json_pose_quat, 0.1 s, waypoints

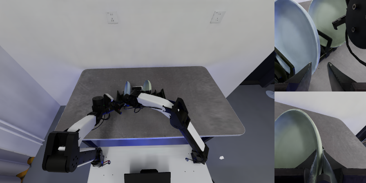R 398 -36 181, 78 -57 -27, -42 -79 46, 6. L 326 165 146, 61 -68 -41, -71 -69 10, 25. Camera -114 59 799, 64 -1 -77, -3 -100 -2
{"right": {"position": [0.398, -0.036, 0.181], "rotation": [0.323, 0.795, -0.055, 0.511], "gripper": 0.006}, "left": {"position": [0.326, 0.165, 0.146], "rotation": [0.252, 0.783, -0.300, 0.483], "gripper": 0.025}}

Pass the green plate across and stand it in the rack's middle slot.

{"right": {"position": [0.397, -0.036, 0.179], "rotation": [0.323, 0.796, -0.051, 0.509], "gripper": 0.000}, "left": {"rotation": [0.253, 0.785, -0.301, 0.479], "gripper": 0.026}}
